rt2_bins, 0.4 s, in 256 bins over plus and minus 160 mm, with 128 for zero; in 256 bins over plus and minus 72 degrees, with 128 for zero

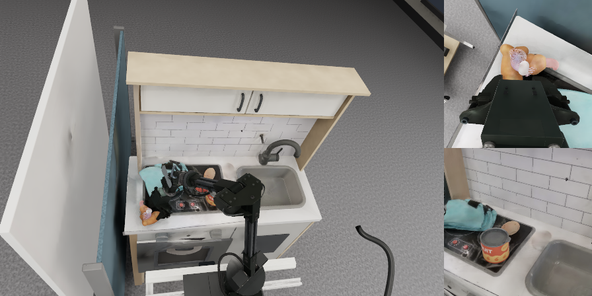R 237 213 31, -15 36 -92, 91 41 1, 41. Camera -190 257 889, 59 -26 -76, -19 -96 19

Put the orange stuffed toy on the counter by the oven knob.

0 132 115 160 128 128 128 0
